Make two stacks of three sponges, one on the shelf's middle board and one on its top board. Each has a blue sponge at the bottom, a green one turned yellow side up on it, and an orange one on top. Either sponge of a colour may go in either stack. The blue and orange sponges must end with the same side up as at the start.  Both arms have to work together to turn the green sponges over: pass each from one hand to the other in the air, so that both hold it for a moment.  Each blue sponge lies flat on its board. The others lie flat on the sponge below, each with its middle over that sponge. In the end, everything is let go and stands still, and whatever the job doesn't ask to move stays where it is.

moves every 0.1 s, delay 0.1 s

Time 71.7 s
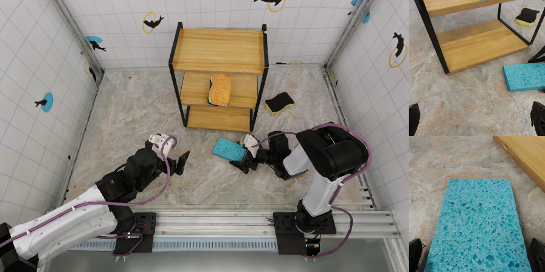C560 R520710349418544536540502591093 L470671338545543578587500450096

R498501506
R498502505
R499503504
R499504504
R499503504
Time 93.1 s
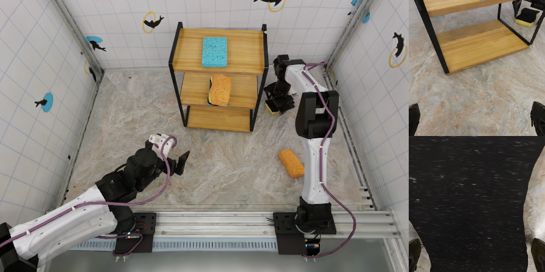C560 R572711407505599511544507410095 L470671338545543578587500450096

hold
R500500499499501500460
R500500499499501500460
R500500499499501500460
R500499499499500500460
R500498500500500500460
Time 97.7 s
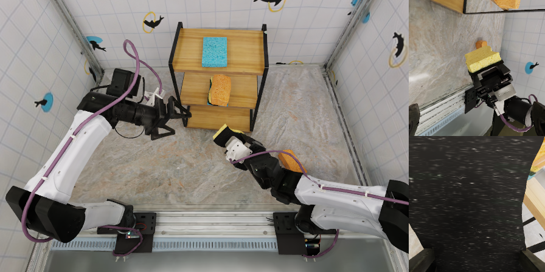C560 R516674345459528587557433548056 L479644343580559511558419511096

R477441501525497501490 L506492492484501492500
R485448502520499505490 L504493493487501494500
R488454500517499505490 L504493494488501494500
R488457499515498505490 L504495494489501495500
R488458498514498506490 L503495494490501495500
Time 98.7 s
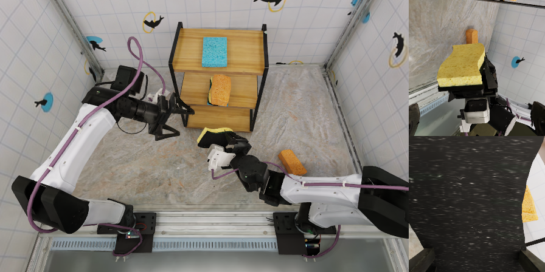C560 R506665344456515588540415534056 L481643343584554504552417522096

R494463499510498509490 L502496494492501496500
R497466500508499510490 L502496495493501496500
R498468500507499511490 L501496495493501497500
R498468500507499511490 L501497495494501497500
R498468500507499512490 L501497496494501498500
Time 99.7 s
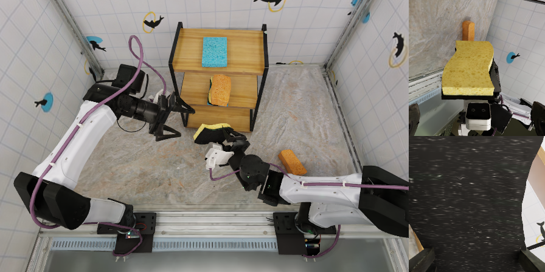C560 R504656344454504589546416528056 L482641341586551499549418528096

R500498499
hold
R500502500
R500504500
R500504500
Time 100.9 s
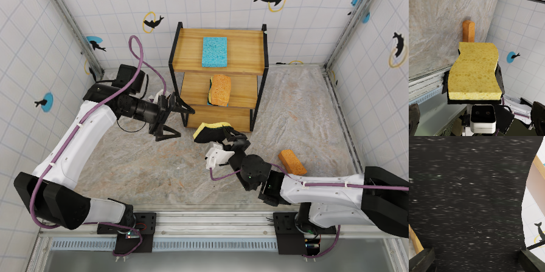C560 R504656343454504589547416528056 L482641341586551499550418528096

hold
hold
L508502497503498500500
L515505493506497500500
L521509492506497500500
L523510493505497500500
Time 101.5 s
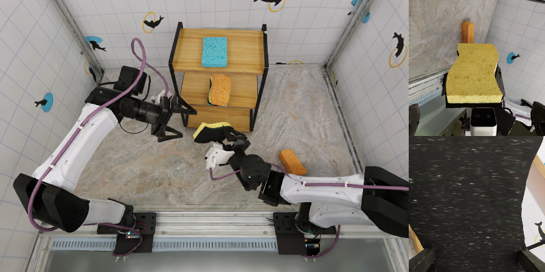C560 R504656343454504589547416528056 L485643339586551499550417526096

L516506501505495500500
L514508504503495500500
L512508504503495500500
L512508502503496500500
L510507501503497500500
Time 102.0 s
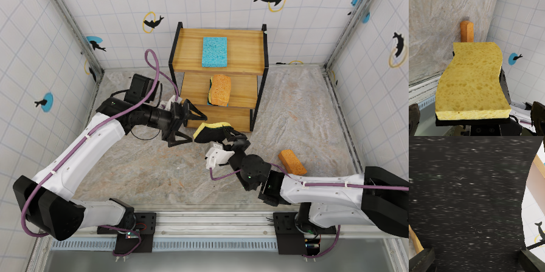C560 R504656343454504589547416528056 L492647338586551501549417525096

L508505501503497500500
L508505500503497500500
L508507500502497500500
L508508499502497500500
L507507500502497500500
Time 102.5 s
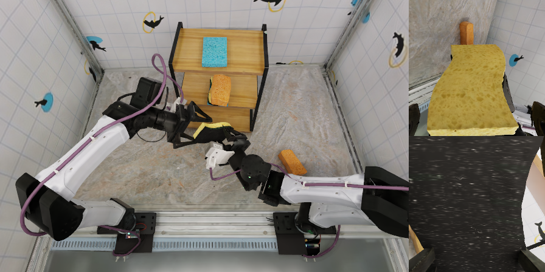C560 R504656343454504589547416528056 L495648338586551502549417525096

L504505501502497500500
L502503501502497500500
L501503501502498500500
L501503500
L501503500
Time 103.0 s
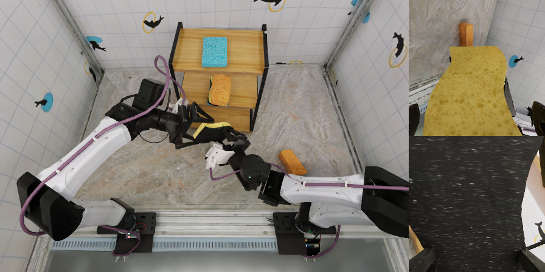C560 R504656343454504589547416528056 L496649338586551503549416525096

L501503500
L501502499
hold
L500498500
L499498500
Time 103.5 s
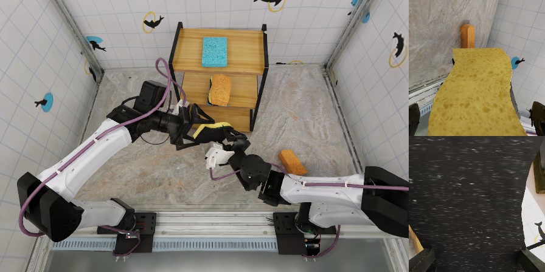C560 R504656343454504589547416528056 L496649338586551505549416524096

hold
hold
hold
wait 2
L500500500500500500460
L500500500500500500460
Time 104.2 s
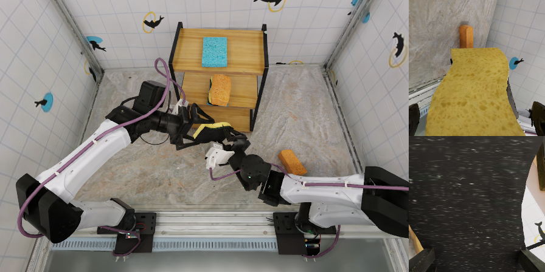C560 R504655343454504589547416528056 L496649338586551505549416524067

L500500500500500500460
L500500500500500500460
L500499500500500500460
L500499500500500500460
L500499500500500500460
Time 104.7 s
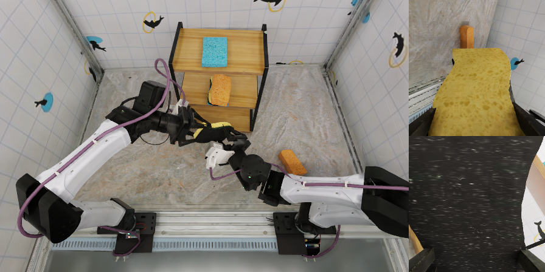C560 R504655344455503589547416527056 L496650338586551505549416524058

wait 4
R500501500500499500540
R500501500500499500540
R500501500500500500532
hold
hold
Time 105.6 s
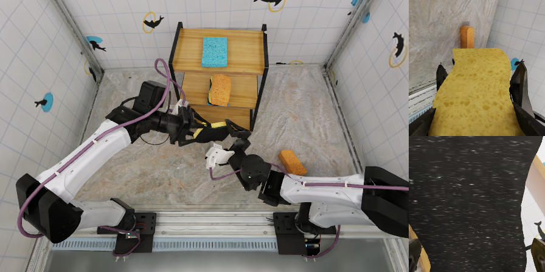C560 R504655343454503589547416527095 L496650338586552505549416524057

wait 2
R506501490 L499490500506498504490
R511500480 L498481500512496509490
R516501472499500502500 L498471502518494514490
R523503471497501502500 L497467504522493516490
R527508477492502504500 L495472506523491518490
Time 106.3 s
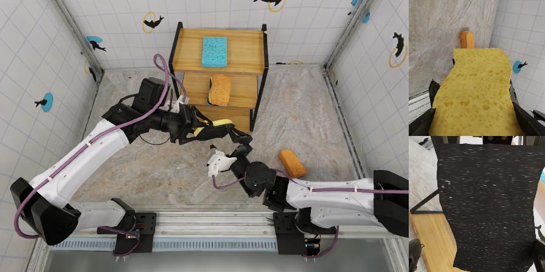C560 R506652334449500586551419530095 L497640337580558517556418512057

R529515481488502506500 L494477509522489520490
R533521488485503507500 L494480511522489521490
R536527493483502508500 L495480513522488521490
R538531500482503507500 L497484517522487522490
R537533504481503506500 L499488519521487524490
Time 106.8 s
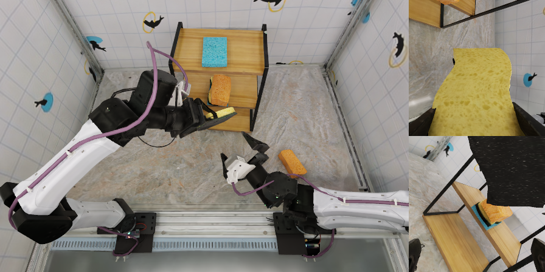C560 R518651329449503586565436541095 L500627336567563539570428495057

R535535508481503505500 L499489521521486524490
R532538508480502504500 L497486522522485524490
R530540508479502503500 L496484523523485524490
R529540507478501504500 L496483524523485524490
R528538507478500504500 L496484526523484525490
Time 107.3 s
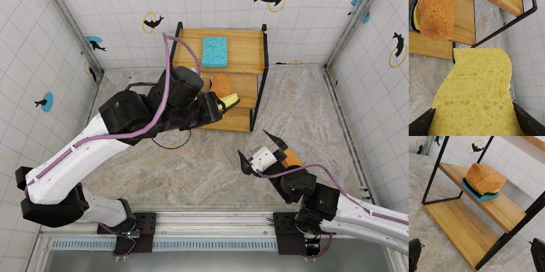C560 R533656335455513588577455546095 L504617340549562562584447487057

R526536506479499505500 L496485526523484525490
R523534503478498506500 L495485527522484526490
R521531501478497508500 L495485527522484526490
R520527499479497510500 L494486527522484526490
R516521497481496511500 L493490525521485525490
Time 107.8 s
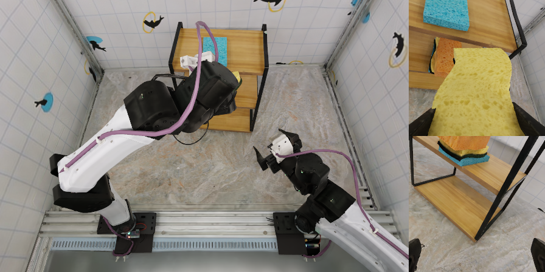C560 R546665341461528588584472547095 L507609346529553580593466488057

R507513493485494509500 L492494520517488522490
R503508492488494509500 L493495519515489520490
R502504492490494508500 L494495518514490518490
R504504494490496507500 L496496517513491516490
R504504495491497506500 L498498515511492515490
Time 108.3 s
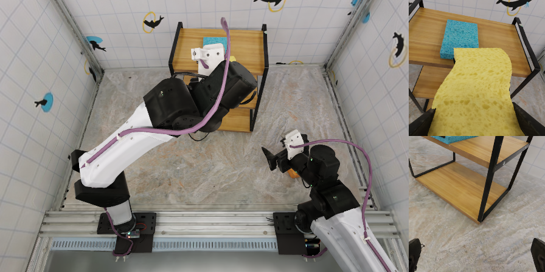C560 R552669341458536583586489549095 L504605352512542590599486494057

R501504495492496505500 L501498514510492512490
R501505495492497504500 L503499514510493511490
R503505495492498504500 L503499515510493510490
R504504495492498504500 L503499515510493510490
R503503495494499503500 L503502514508493510490
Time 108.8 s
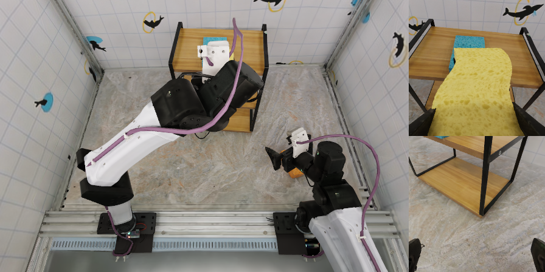C560 R554670341456540581587497549095 L505603354506535593600493496057

R499503495496497502500 L503505511506494509490
R497502495497497501500 L504507509505494507490
R498501496498498501500 L505509508504495507490
R499501497 L505510508503495506490
R499501497 L504511507502496506490
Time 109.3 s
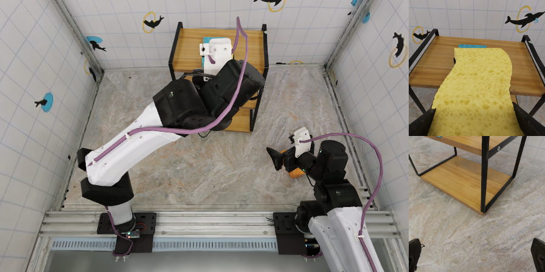C560 R554671340454541579587500550095 L504602356503532595600496498057

R500501497 L504510506502496505490
L503507504501498504490
L501502502
hold
L499498500
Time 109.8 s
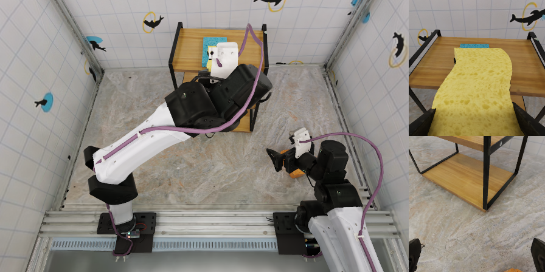C560 R554671339454542578586501550095 L506604357499530595600501501057

R500498501
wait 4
L497504513
L496509528
L494513539500500499490
L493506542500501496490
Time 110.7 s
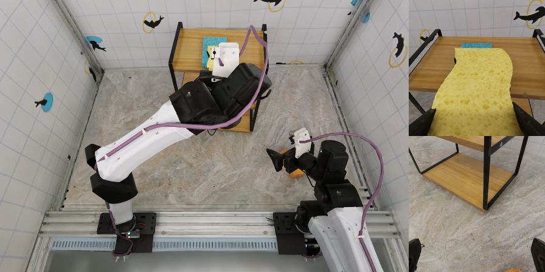C560 R554671339454542578586501551095 L505611365494531595600507504057

L495497540501503493490
L497494538502504492490
L501497526501505494490
L506501524500505496490
L509502522500505497490
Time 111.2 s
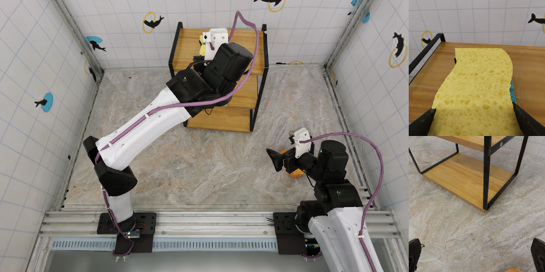C560 R554671339454542578586501551095 L501611378494530595600503506057

L509503525500505497490
L508501522500504497490
L507499517501504496490
L507498512501504495490
L506499510501504495490
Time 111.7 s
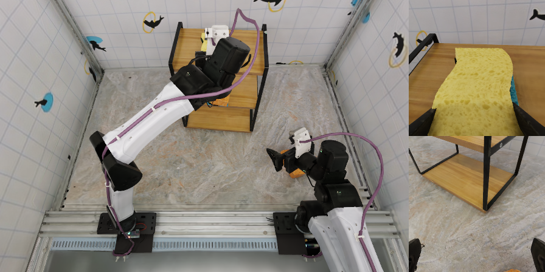C560 R554671339454542578586501551095 L502614385494531595600505505056

L506503509501504495490
L506507509500503496490
L506509508499503497490
L505506506500503497490
L505508505500503497490
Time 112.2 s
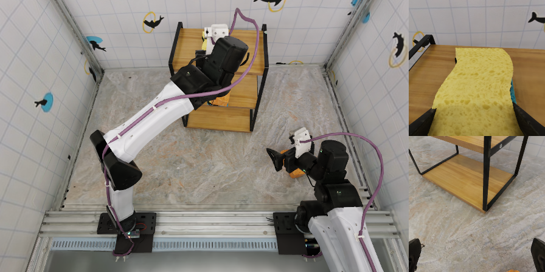C560 R554671339454542578586501551095 L502615387495530595600503505056

L505508504499503498490
L503503503500503497490
L503498503500503496490
L502499502500503496490
L502498502500503497490
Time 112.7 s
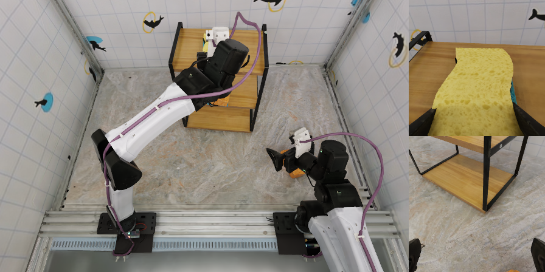C560 R554671339454542578586501551095 L503618388495531595600503504056

L502498502500503497490
L501498501500503497490
L501498500500502498490
L500497498
L499496497
